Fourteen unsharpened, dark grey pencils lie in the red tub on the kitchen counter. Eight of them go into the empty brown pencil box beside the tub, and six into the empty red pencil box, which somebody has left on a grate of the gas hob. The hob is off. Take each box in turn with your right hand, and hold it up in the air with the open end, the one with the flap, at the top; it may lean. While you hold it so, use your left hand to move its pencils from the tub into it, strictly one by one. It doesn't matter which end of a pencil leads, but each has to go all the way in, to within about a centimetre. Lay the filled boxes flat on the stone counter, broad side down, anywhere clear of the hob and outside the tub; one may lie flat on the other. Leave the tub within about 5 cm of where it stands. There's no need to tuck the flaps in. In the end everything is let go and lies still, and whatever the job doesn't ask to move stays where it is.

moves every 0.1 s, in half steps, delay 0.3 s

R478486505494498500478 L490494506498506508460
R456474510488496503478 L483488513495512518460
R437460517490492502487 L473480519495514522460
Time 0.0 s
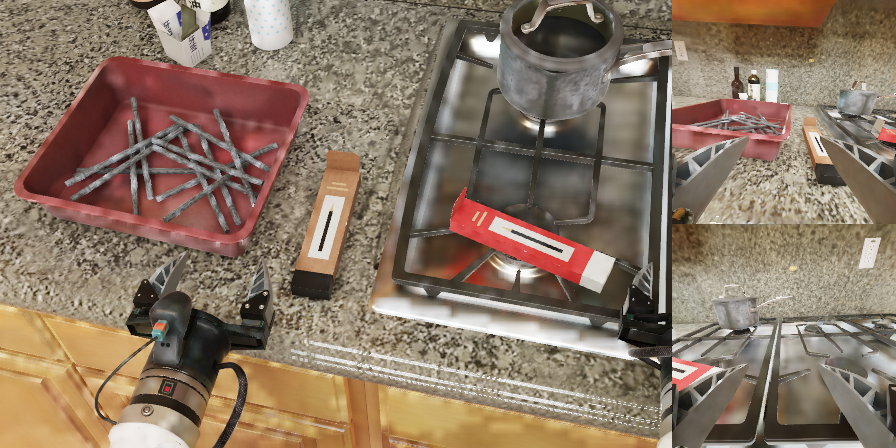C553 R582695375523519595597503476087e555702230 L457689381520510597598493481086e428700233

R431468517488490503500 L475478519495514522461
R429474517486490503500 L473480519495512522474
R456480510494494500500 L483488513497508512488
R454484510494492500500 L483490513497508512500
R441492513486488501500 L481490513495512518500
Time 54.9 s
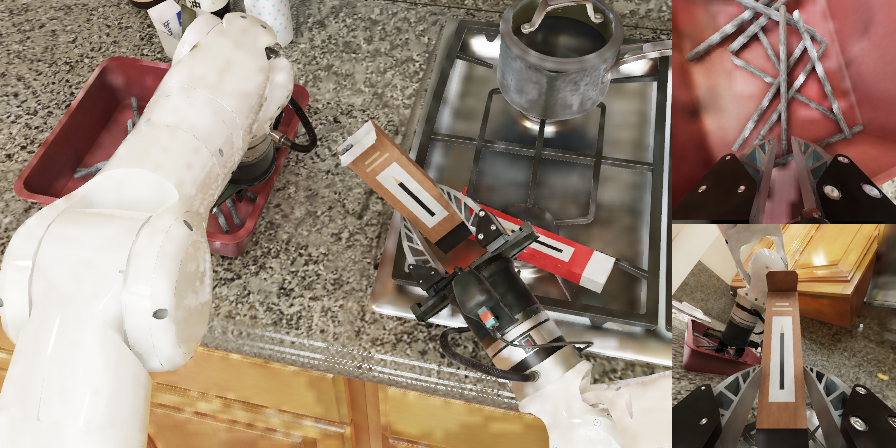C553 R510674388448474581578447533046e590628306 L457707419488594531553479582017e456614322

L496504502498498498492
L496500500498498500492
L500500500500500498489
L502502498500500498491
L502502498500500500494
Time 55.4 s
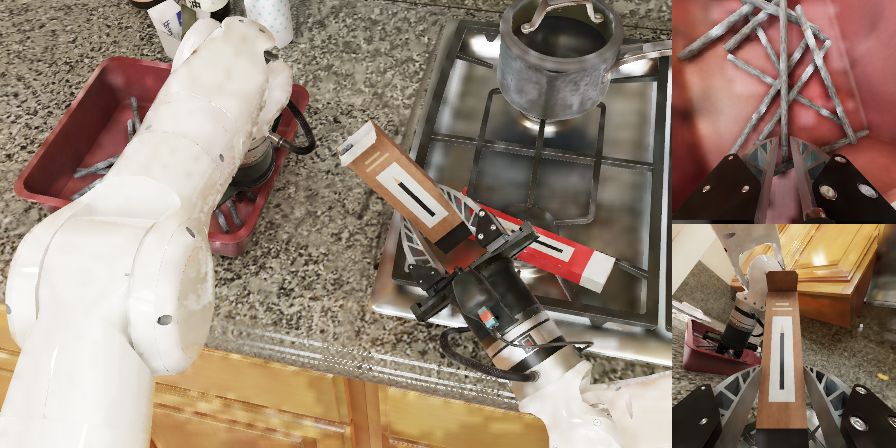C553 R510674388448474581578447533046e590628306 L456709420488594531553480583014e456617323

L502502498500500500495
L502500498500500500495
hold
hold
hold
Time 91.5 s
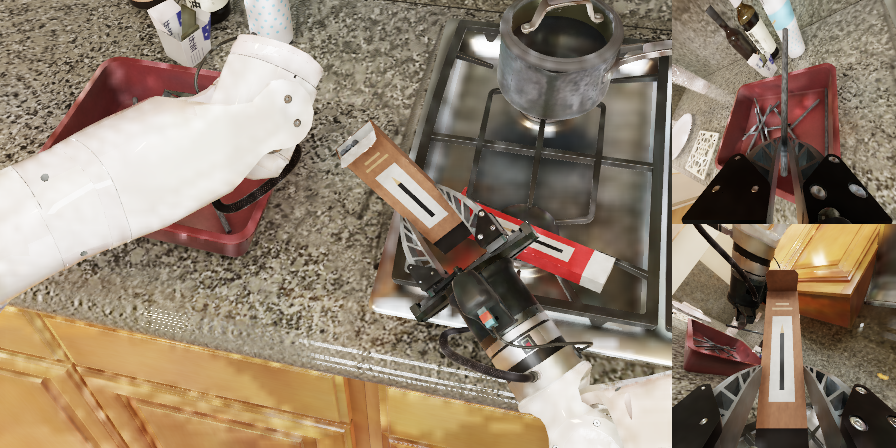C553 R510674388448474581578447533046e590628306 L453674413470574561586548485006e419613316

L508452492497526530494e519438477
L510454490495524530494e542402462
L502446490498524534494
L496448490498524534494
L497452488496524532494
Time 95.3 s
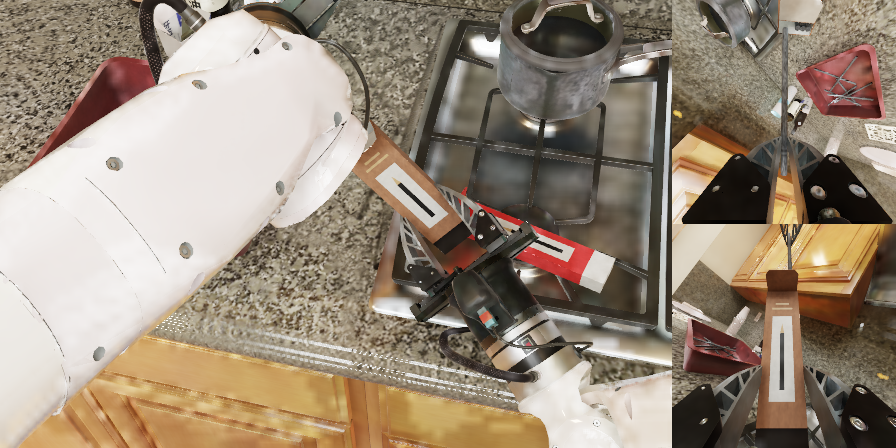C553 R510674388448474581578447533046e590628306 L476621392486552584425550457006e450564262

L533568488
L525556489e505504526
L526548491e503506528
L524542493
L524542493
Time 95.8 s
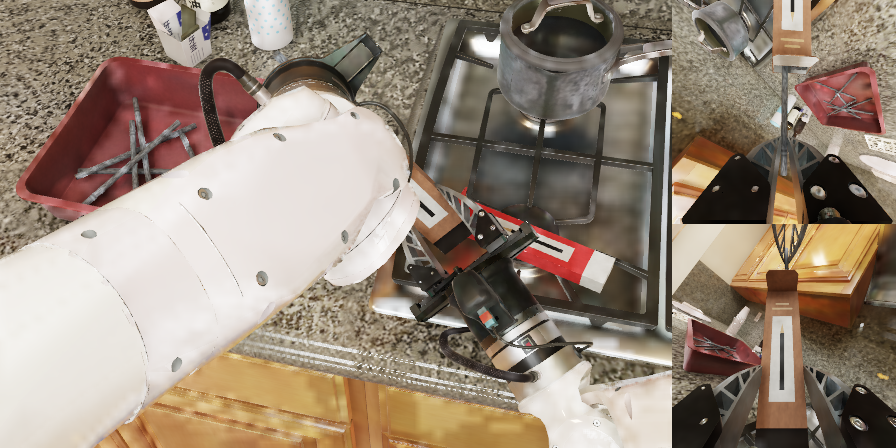C553 R510674388448474581578447533046e590628306 L482633391486552584425550457006e454564266

L518534495
L514524497
L510520498
L510518498
L510518498
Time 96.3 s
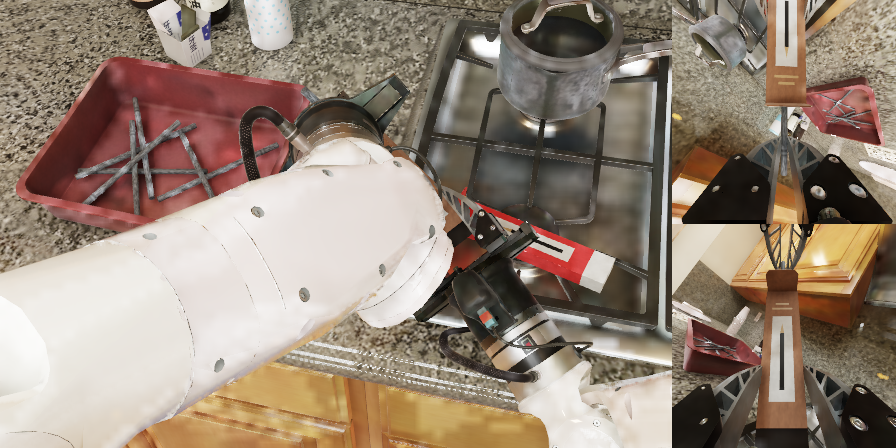C553 R510674388448474581578447533046e590628306 L488643389486552584425550457006e457566271

L510516498
L510516498
L510514498
L508510498
L504506500
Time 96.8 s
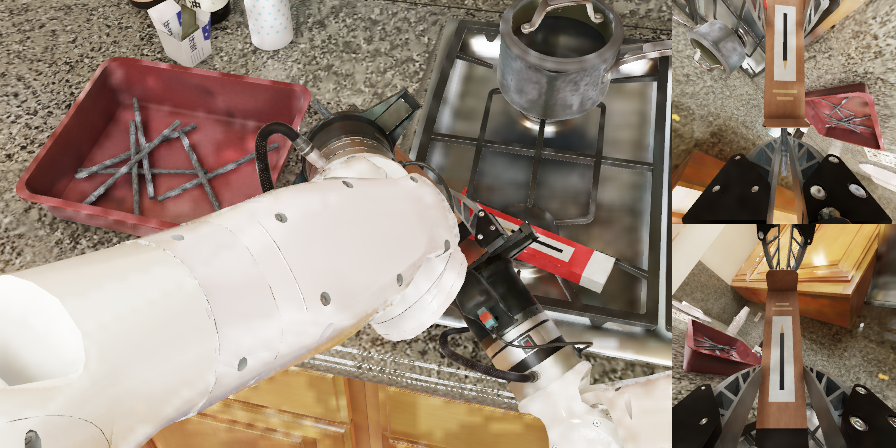C553 R510674388448474581578447533046e590628306 L490647389486552584425550457006e459567273

L502504500
hold
hold
hold
L500502500500500498514
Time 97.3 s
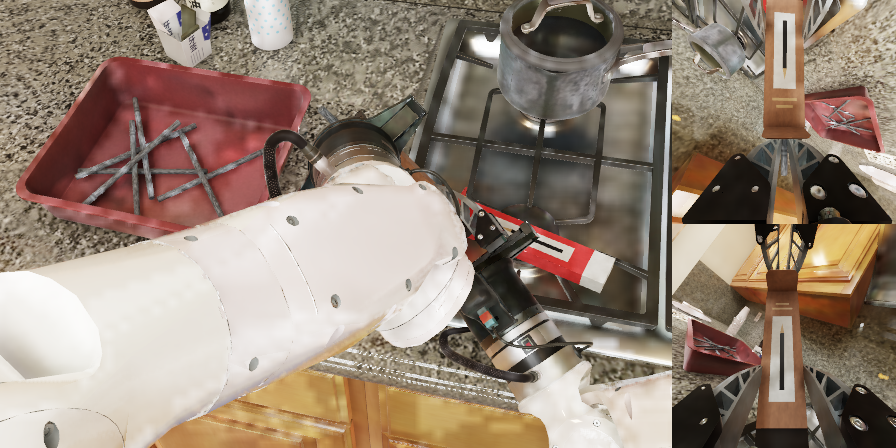C553 R510674388448474581578447533046e590628306 L491648389486552584425550457006e459567274

L500500500500500498511
L500500500500500500508
hold
hold
hold
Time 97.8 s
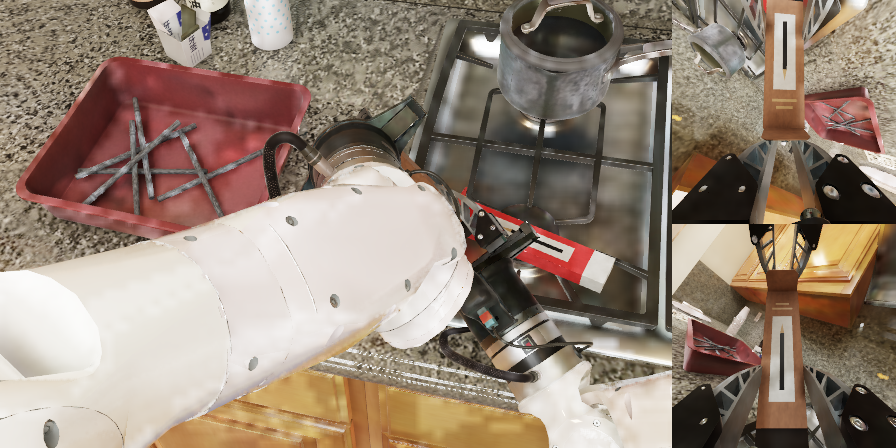C553 R510674388448474581578447533046e590628306 L491649389487552584425550457016e459567274

L482488495498496494500
L463478490498492490500
L440484497495486480500
L428502503491484474500
L446506505493488480500
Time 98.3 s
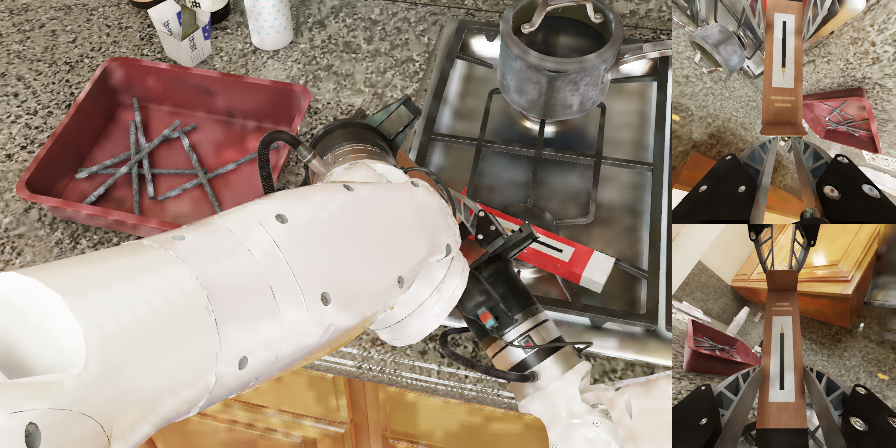C553 R510674388448474581578447533046e590628306 L489647388487553584427552455016e457567274

L452514510495486480500
L447524517493484476500
L449522517493486480500e447512525
L453520518493486478500e445516527
L447528523493482474500
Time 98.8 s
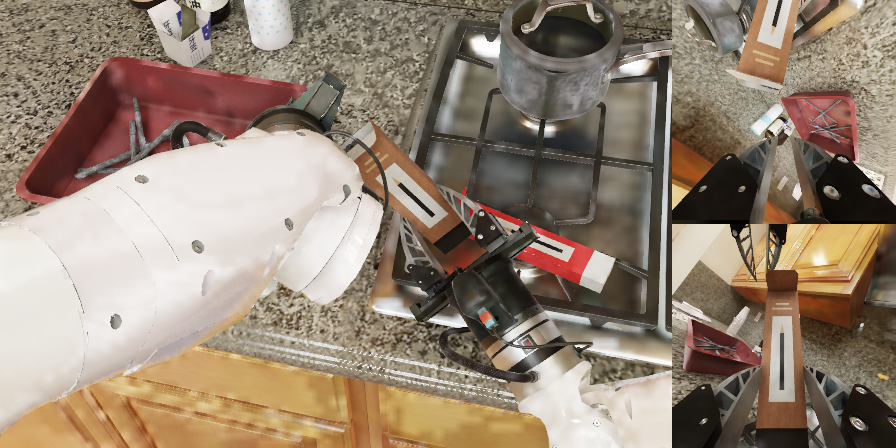C553 R510674388448474581578447533046e590628306 L476648389487560579444561444016e444566274

L453524520495484480500
L455524520493486480500
L447528527493484474500
L453524522495484478500
L455528522495484478500
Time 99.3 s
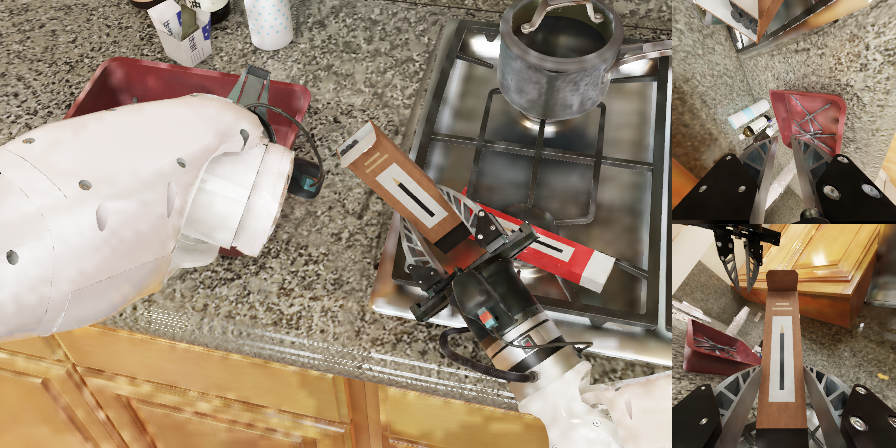C553 R510674388448474581578447533046e590628306 L464654394490567573464566434016e432570280

L451530526493482474500
L453528522493486480500e455530520
L457526522493486478500e455532518
L453532526493482472500
L457526524495486480500
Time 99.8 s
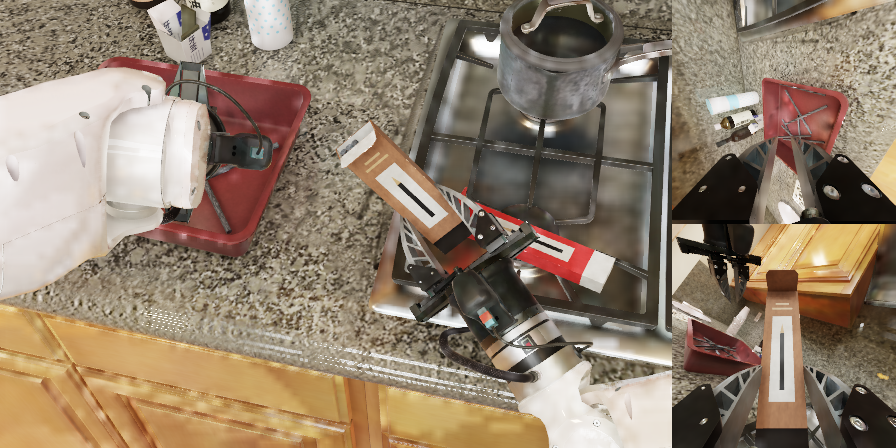C553 R510674388448474581578447533046e590628306 L453661399494573568486567427016e423575284

L457528524495486480500
L453534526493482474500
L455530522493484480500
L457530524493486480500
L453534528493484472500
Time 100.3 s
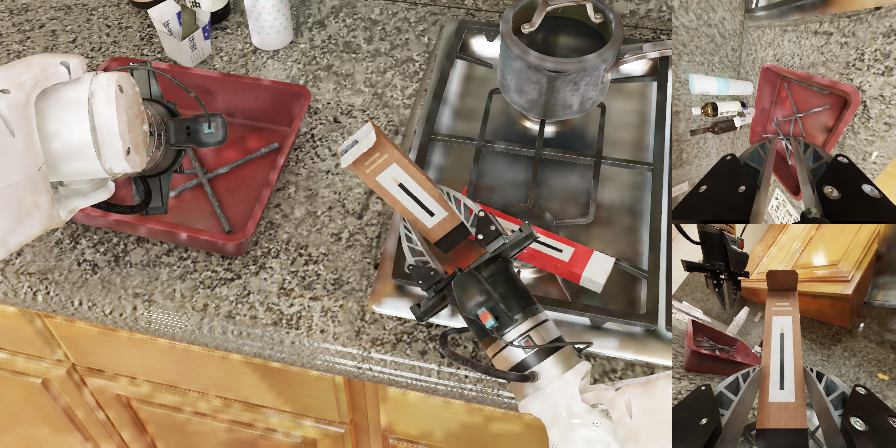C553 R510674388448474581578447533046e590628306 L442669405501578563510563423016e413583289

L455530524495484478500e471540517
L457530524495484480500
L459536530493484474500
L459530524495486480500
L457530526495484480500
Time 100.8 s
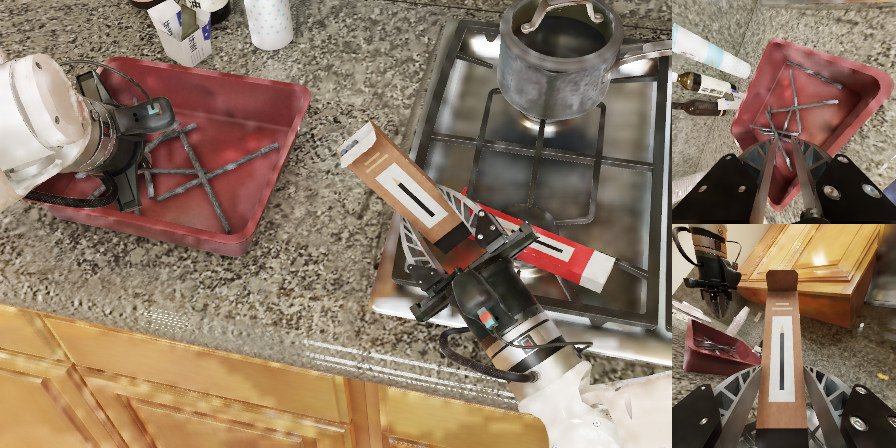C553 R510674388448474581578447533046e590628306 L432677410508581559532554422016e407592294

L459536530493482474500
L457532524495484480500
L461532526495486480500
L467534530495484476500
L461536526495484482500
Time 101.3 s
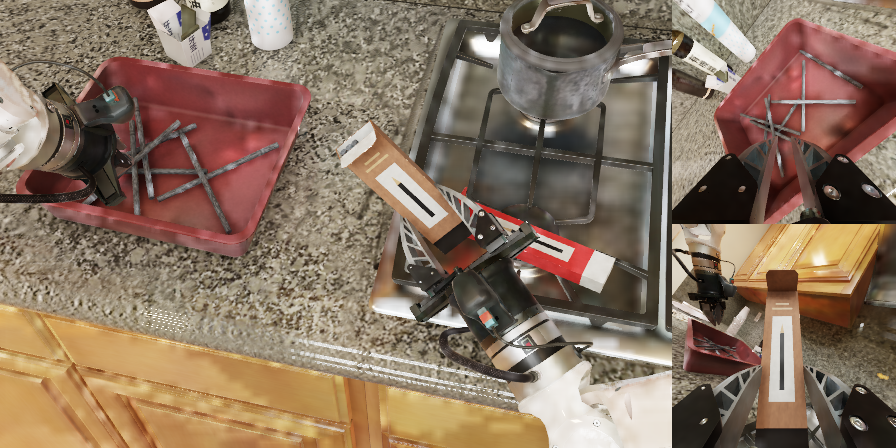C553 R510674388448474581578447533046e590628306 L424685416517582555550541424016e405601299

L471526521497490486500
L479524519497492486500
L483524517498492490500
L485518515498494492500
L491512512498496494500
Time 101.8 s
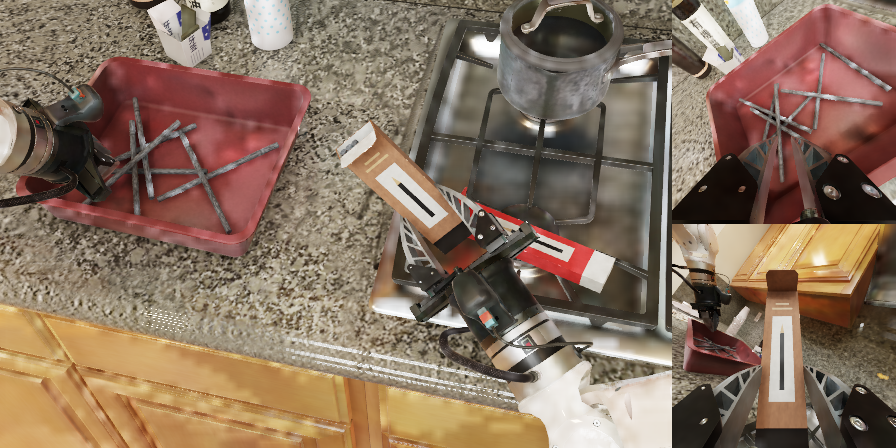C553 R510674388448474581578447533046e590628306 L416694421525581553565527429016e405611306

L490506508
L496506506500498498500e496516502
L498510506e496518502
L494512506500496496500
L492512506
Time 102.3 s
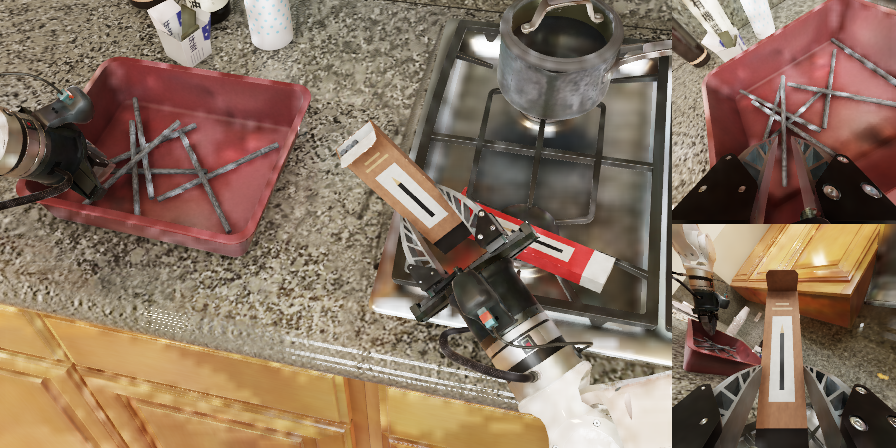C553 R510674388448474581578447533046e590628306 L413698424527581552569522431016e407617310

L494508506
L500504504
hold
hold
hold
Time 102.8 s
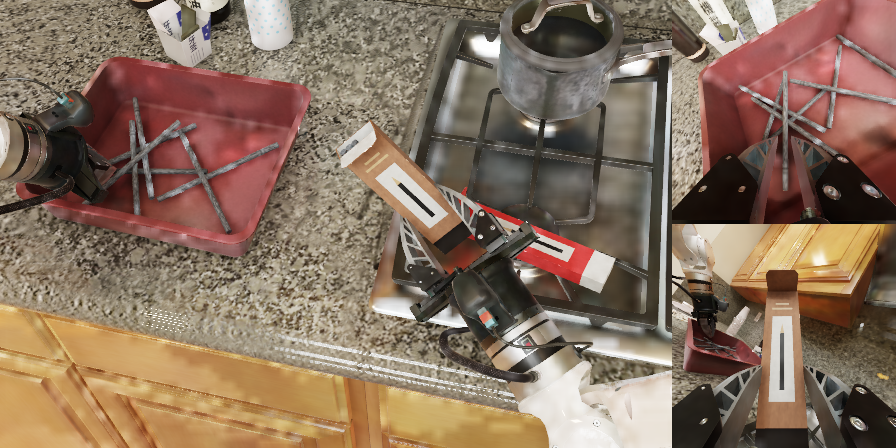C553 R510674388448474581578447533046e590628306 L412701425527581552571520432016e407620311

L502510506494498504500
L504522510489496511500
L507532514490496510500
L499536516494496506500
L497530512
L498518510
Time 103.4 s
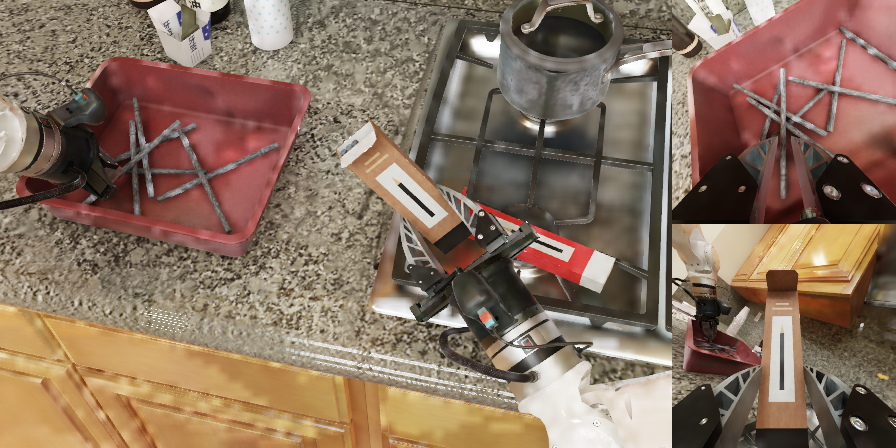C553 R510674388448474581578447533046e590628306 L414703426524583550571520432016e411622314

L496506506
hold
L500498502500500500492
L500498500500500500492
L500500500500500500489
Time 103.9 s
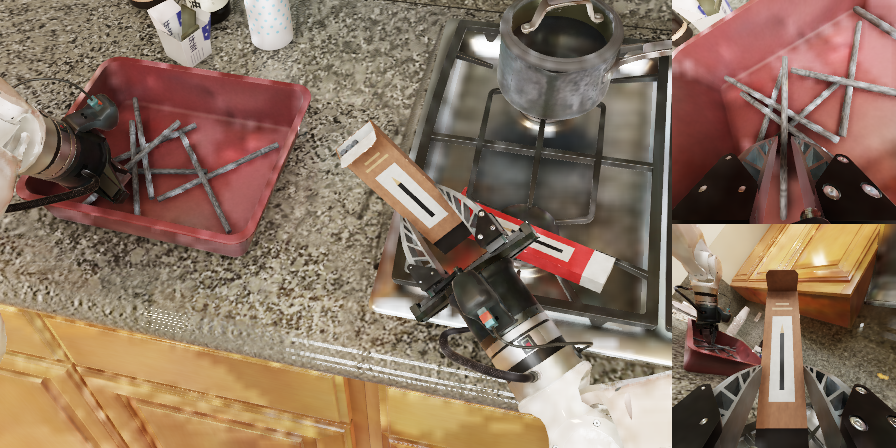C553 R510674388448474581578447533046e590628306 L414709429521585548572520433016e416628318

L500500500500500500492
L498500500500500500493
L498500500500500500495
L500500500500500500495
L502486498
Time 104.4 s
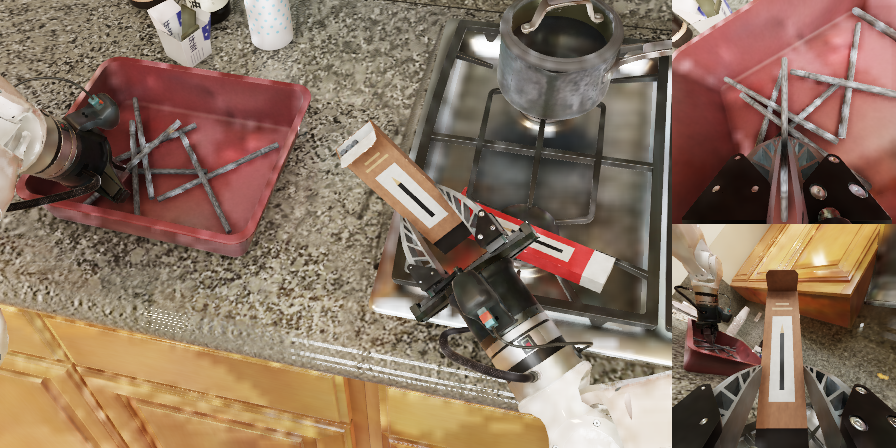C553 R510674388448474581578447533046e590628306 L414709429521585548571520433006e417628318

L504470498
L508448494502504506494
L513436489503508512494
L527428483505516518494
L533428480507520526494
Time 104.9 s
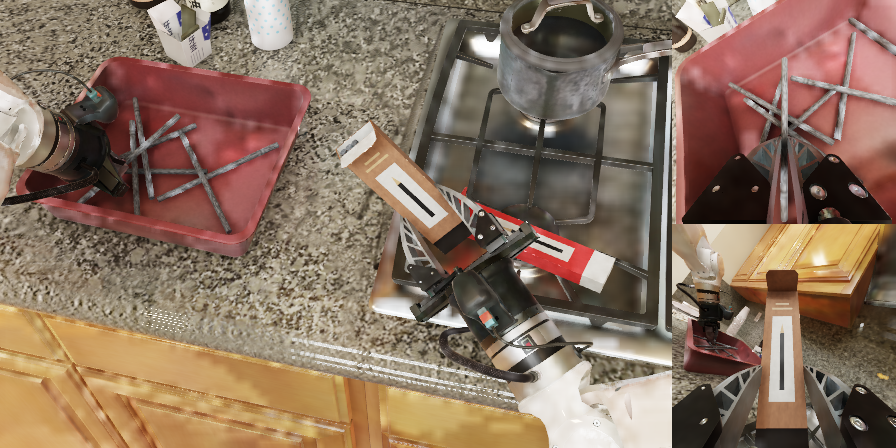C553 R510674388448474581578447533046e590628306 L415705429521585548571520433006e416625317

L537430474507524528494
L545432472507526530494e484440461
L543436472509524530494e484448461
L555434473511526527494
L553434471509526530494
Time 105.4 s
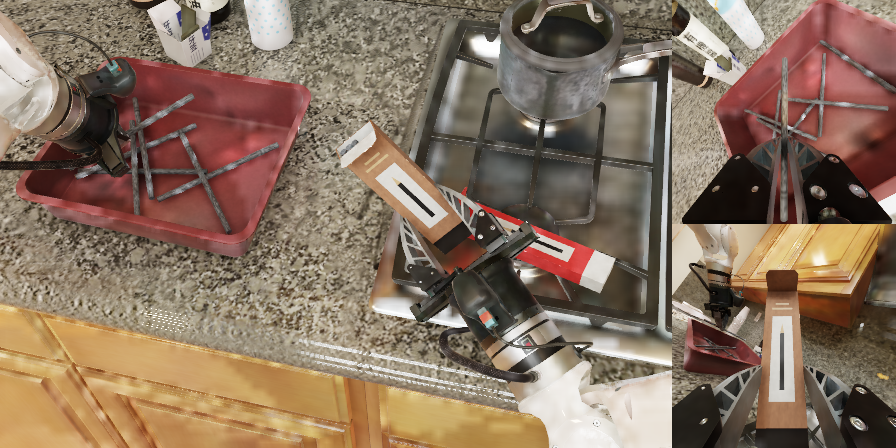C553 R510674388448474581578447533046e590628306 L421687425511586551554538425006e413607310

L549438470510524532494
L549438470510524532494
L550442468507526530494
L550442468509526530494e513460469
L550442468510524532494e512464467
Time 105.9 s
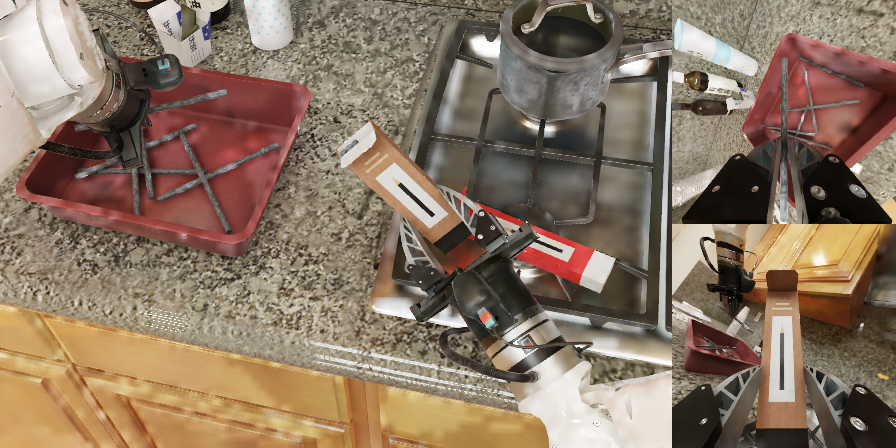C553 R510674388448474581578447533046e590628306 L432670418500582557524556421006e413593301

L556442467510524532494
L558442467509526530494
L554444465509524530494
L556446465510524532494
L556446467510526532494
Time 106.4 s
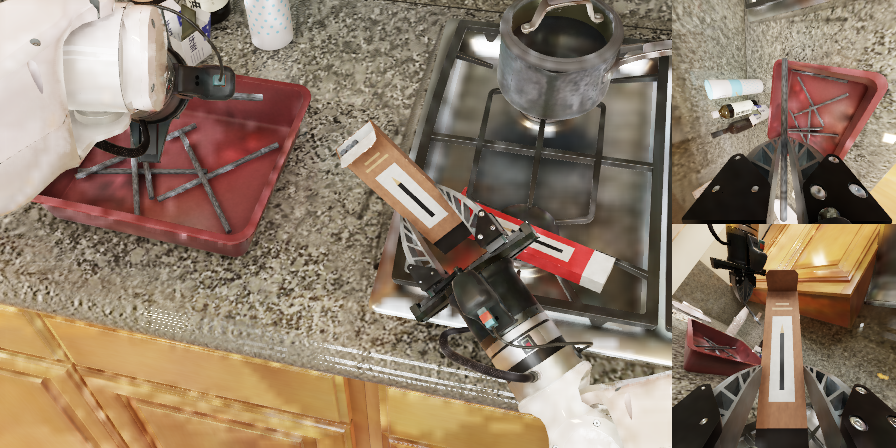C553 R510674388448474581578447533046e590628306 L445655411492575565491564424006e417583293

L556446467510526532494
L556446467509524530494
L560448465509524530494e526476467
L560450465512524531494e525478469
L564454465510526532494
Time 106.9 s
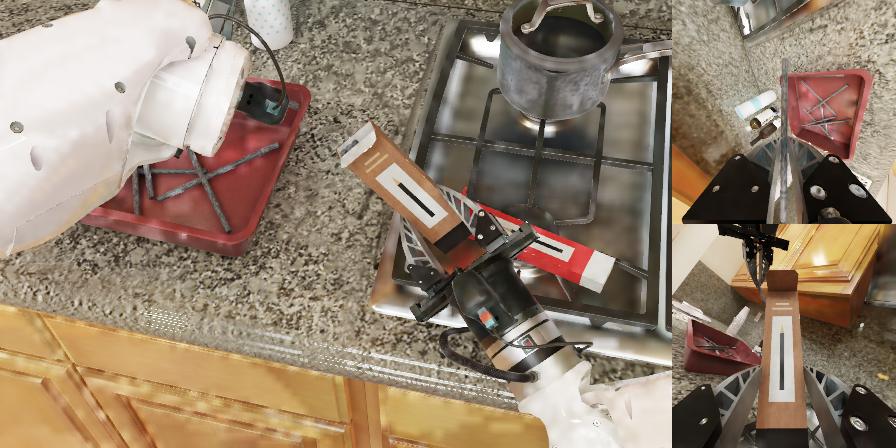C553 R510674388448474581578447533046e590628306 L457642404488568573461564434006e424574285

L553466471507520524494
L537476480505512516494
L525488485503508512494
L521488489504508510494
L518490491502506508494
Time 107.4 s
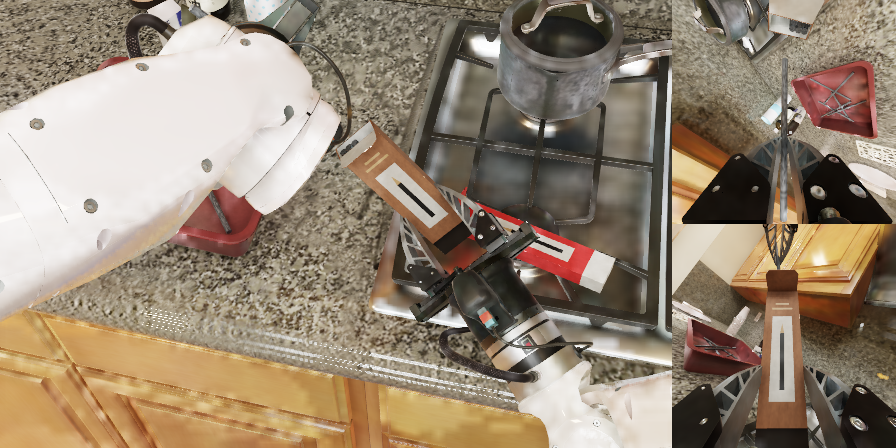C553 R510674388448474581578447533046e590628306 L473630395488558581433555451006e432569277

L512494493502504506494
L510496496
L512496495502502502494
L516496493502504504494
L516498493
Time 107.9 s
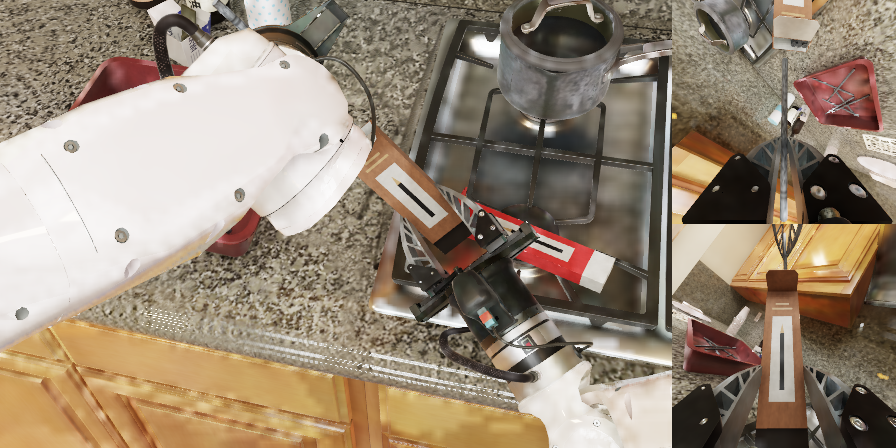C553 R510674388448474581578447533046e590628306 L477628393488555582427551455006e435567274

L512498495
L504498498
hold
hold
hold
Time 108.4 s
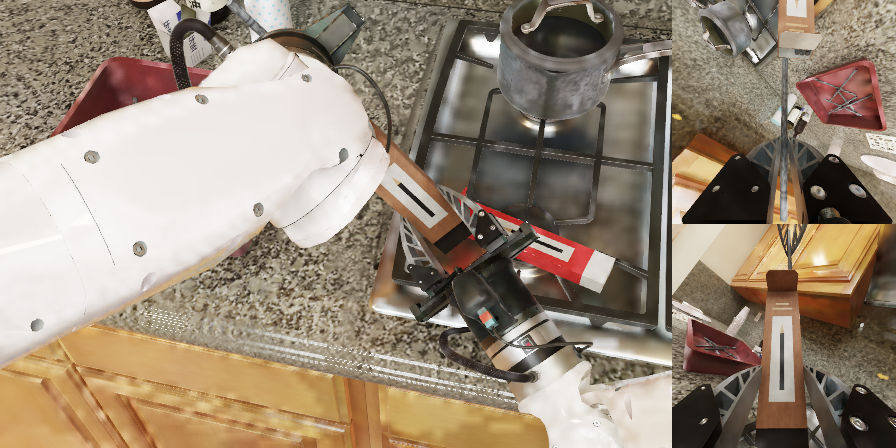C553 R510674388448474581578447533046e590628306 L480627392489554583425550457006e436567274

L502504500
L506510502
L512520501
L516526501
L526538499
L534548498
L536552496
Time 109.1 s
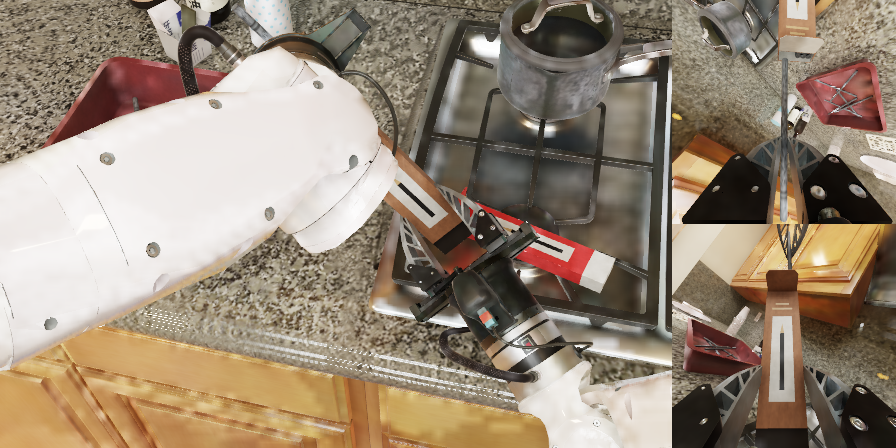C553 R510674388448474581578447533046e590628306 L481629392488554583425551457006e437567275

L532546496
L526536497
L522530497
L516520497
L514518497
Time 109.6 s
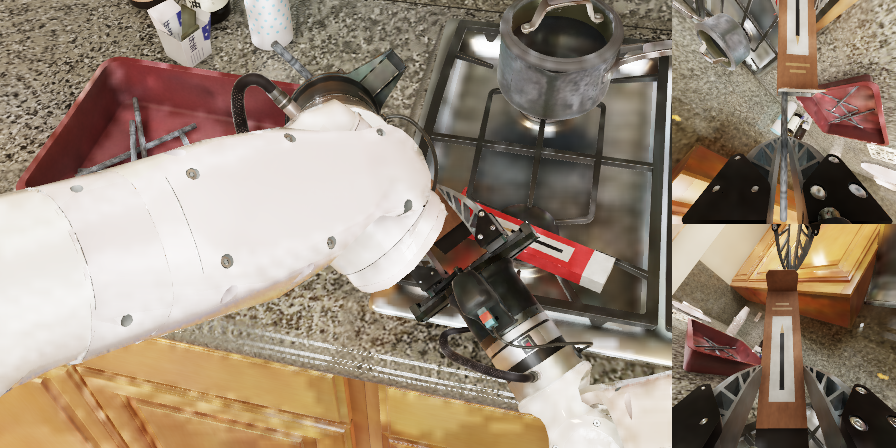C553 R510674388448474581578447533046e590628306 L488640392488554583425550457006e443569281

L512516499
L512516499
L510514500
L510514500e501506514
L510514500
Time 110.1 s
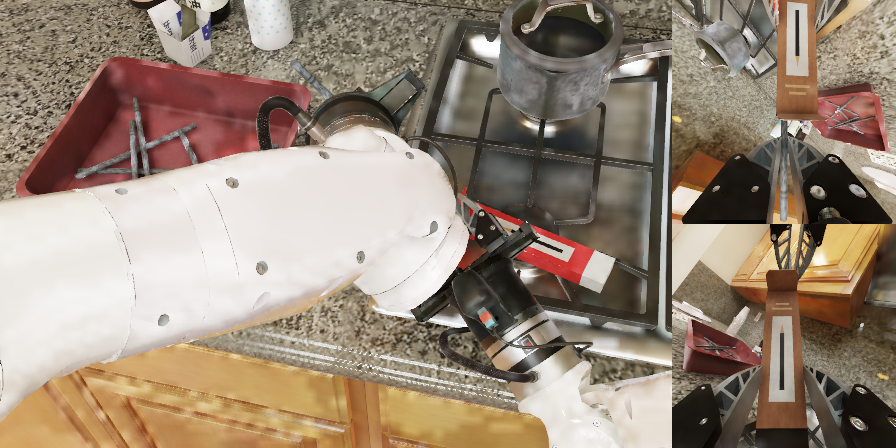C553 R510674388448474581578447533046e590628306 L492644391488554583425550457006e446570284

L508510498
L504504500
hold
hold
hold
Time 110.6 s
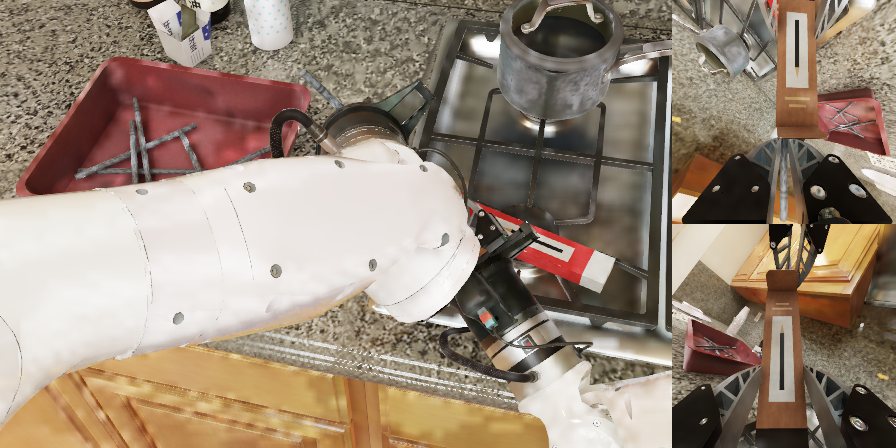C553 R510674388448474581578447533046e590628306 L493647391488554583425550457006e446571286

hold
L502500500500502500514
L500500500500502500511
L500500500500500500508
hold
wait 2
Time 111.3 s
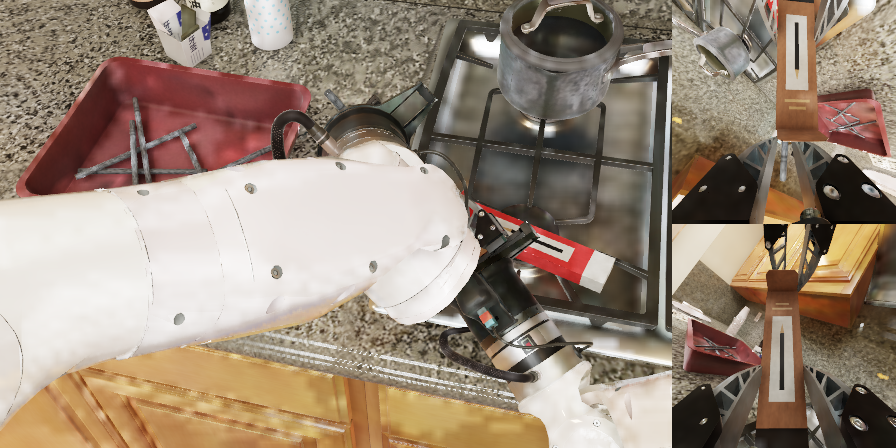C553 R510674388448474581578447533046e590628306 L494647391489554583425550457016e447571286

L486488495500496496500
L469476487502490492500
L453476490503480484500
L448490493503474478500
L446502501503472474500
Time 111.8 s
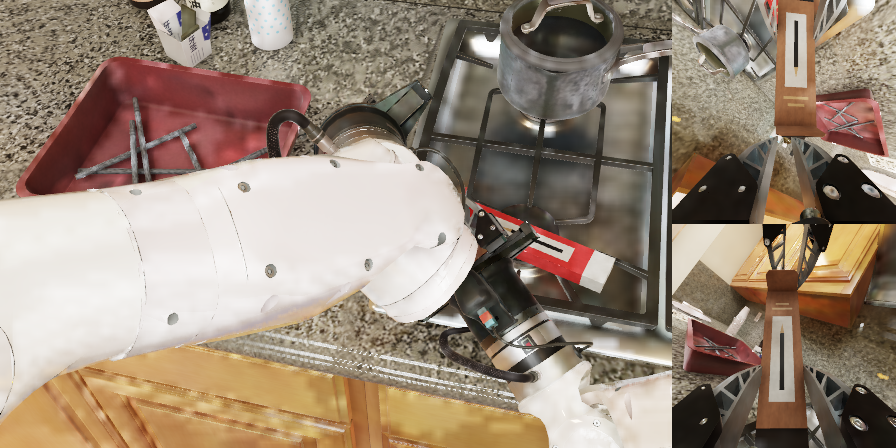C553 R510674388448474581578447533046e590628306 L493647391488554583426551456016e446571286

L446512505503472474500
L446520509503472474500
L448522511503470474500e479514517
L451526512503470474500e485512517
L447520519505470476500
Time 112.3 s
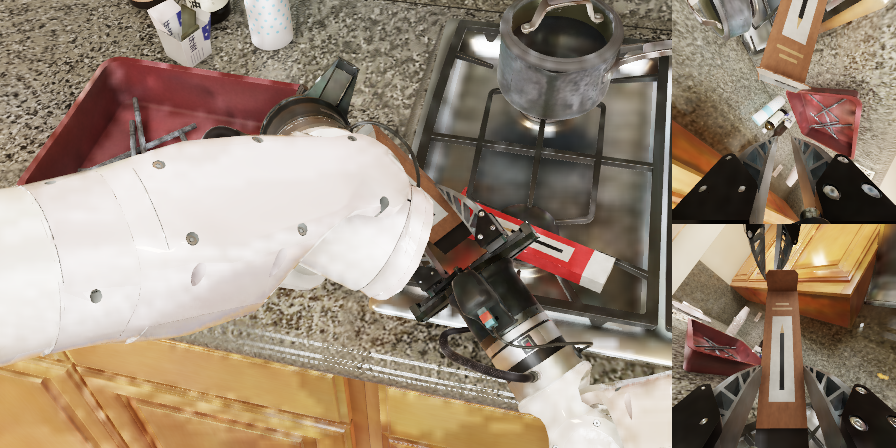C553 R510674388448474581578447533046e590628306 L478644390479555581452566443016e436572286

L445524517505470474500
L445522519505470474500e508498500
L445522519505468476500e504502506
L449520523507468476500
L449526521505470474500
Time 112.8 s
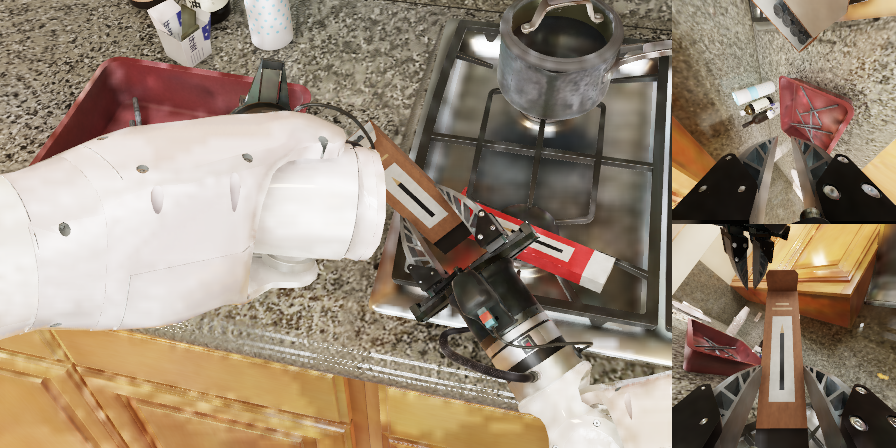C553 R510674388448474581578447533046e590628306 L466651393472559576486576436016e432575290

L449530521503470474500
L451530520505470474500e503508512
L453530520505470474500e512502507
L449524523505468476500
L451528524505468476500
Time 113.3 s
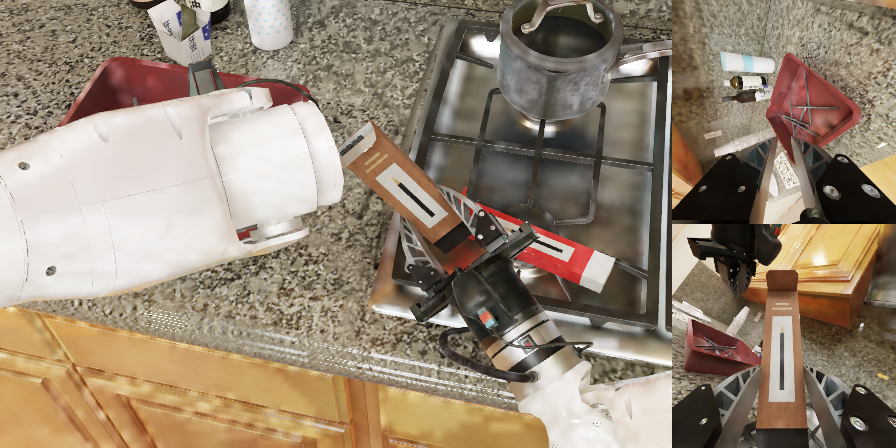C553 R510674388448474581578447533046e590628306 L454658398467564569522577440016e430578294

L453534522505470474500e511508513
L455534522505470474500e515506511
L453528524505468476500
L455532524505468476500
L457536524505468474500
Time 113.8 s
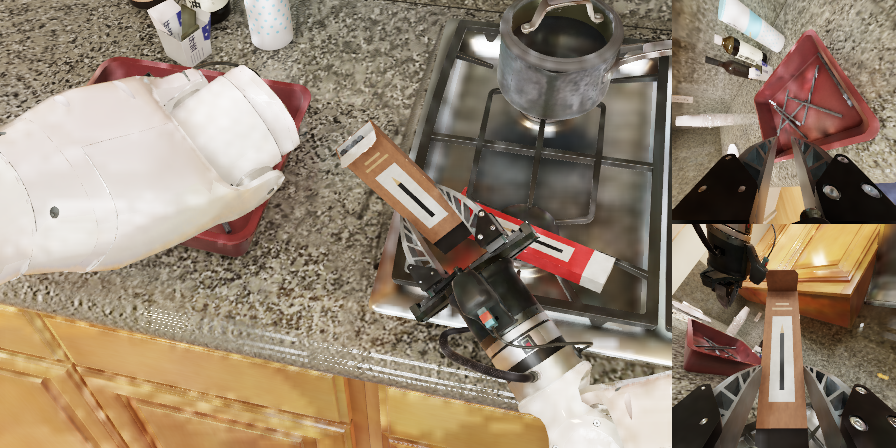C553 R510674388448474581578447533046e590628306 L443667403465570562555569453016e431580297

L457538524505470474500
L459538524505470474500
L461540524505468474500e495528524
L465542524505468476500e495530526
L465542524505468476500
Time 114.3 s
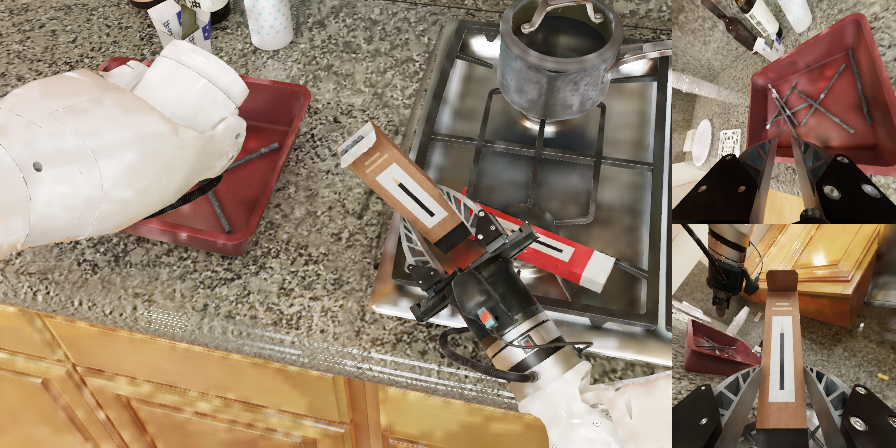C553 R510674388448474581578447533046e590628306 L433676408467576555580554474016e429586303

L471548523503470474500
L475546525505470474500
L483548525505468474500
L487546521505470476500
L491530514503482486500e479538515
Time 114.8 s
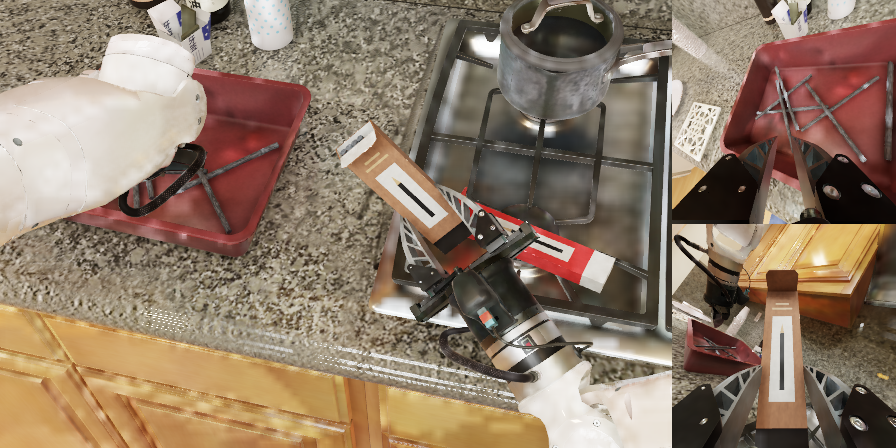C553 R510674388448474581578447533046e590628306 L426687413471582549594533500016e426594309

L494524510502486490500e477536511
L505524512501488488500
L506526510501488488500
L498520508502490492500
L498514506502492494500e482526505
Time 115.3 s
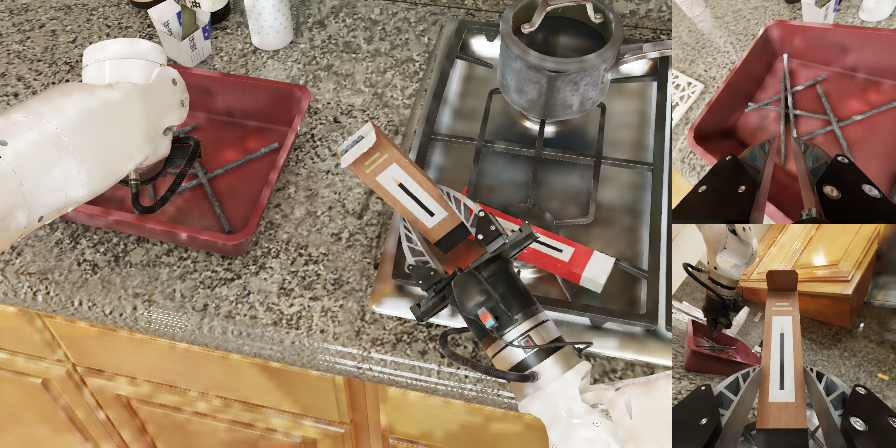C553 R510674388448474581578447533046e590628306 L425696417475585546597518519016e423604313

L500512504502496496500e480526503
L504514504500496496500
L506514504
L504512504500496498500
L502508502e486520501
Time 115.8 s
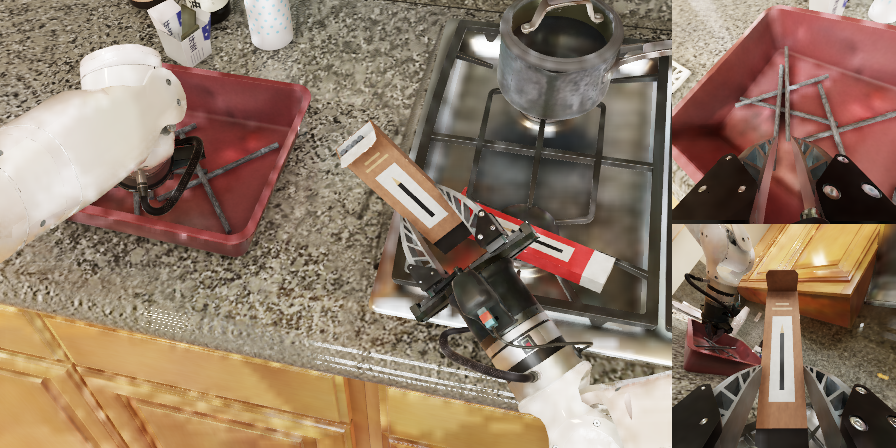C553 R510674388448474581578447533046e590628306 L425701419478586545596511525016e421609315

Le486516499
hold
hold
hold
L498512504502502498500
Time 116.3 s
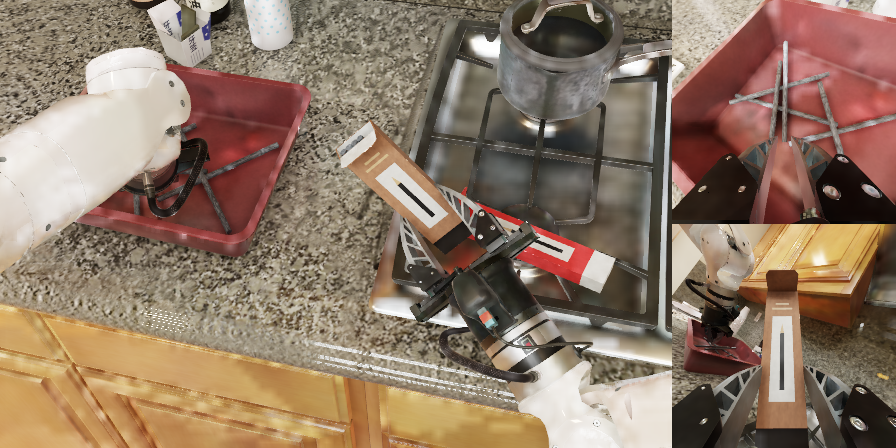C553 R510674388448474581578447533046e590628306 L426703419478587545596510527016e420613316

L494522506502502494500
L492520502
L492514504
L496514506e492520502
L496516506e490522502
L496516504502500498500
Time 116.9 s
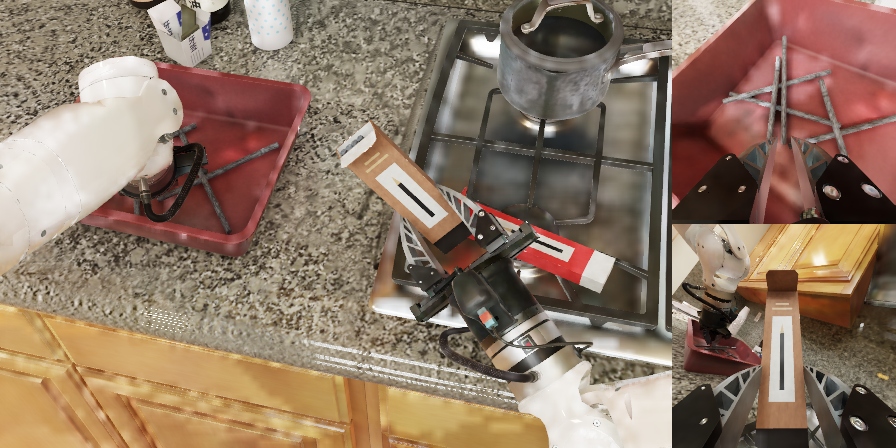C553 R510674388448474581578447533046e590628306 L425706420481587545596507526016e419614316

L494510504
L496512504
L498514506
L498508506
L500504504500500500492
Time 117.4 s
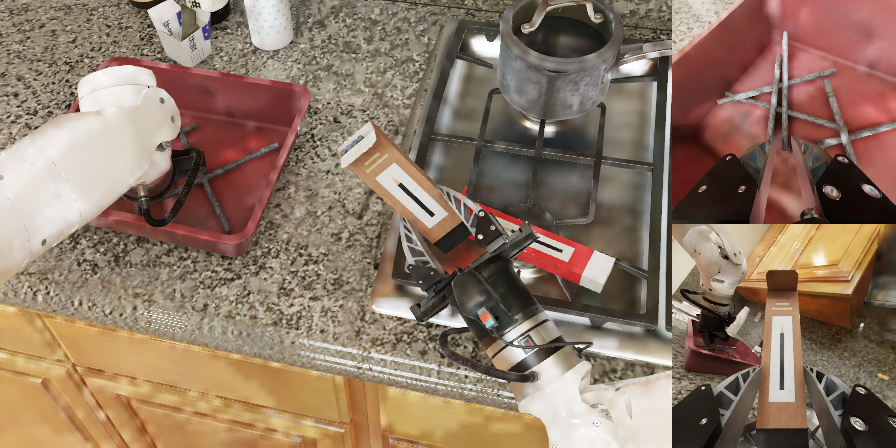C553 R510674388448474581578447533046e590628306 L424709421481587546596507526016e418618317

L500500502500500500492
L502500500500500500489
L502500500500500500492
L502500500500500500494
L502500500500500500495
